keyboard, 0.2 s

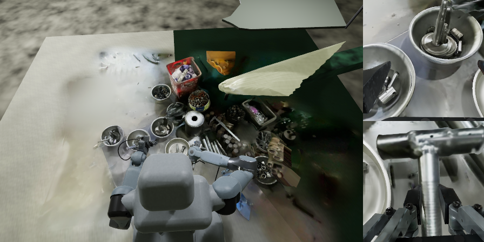R 104 1430 506, 12 94 31, 95 -1 -32, 21. L -279 1303 599, 10 60 79, 99 -1 -12, 101. Camera 1510, -2 87 50, 100 2 0

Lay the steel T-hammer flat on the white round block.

R> x21
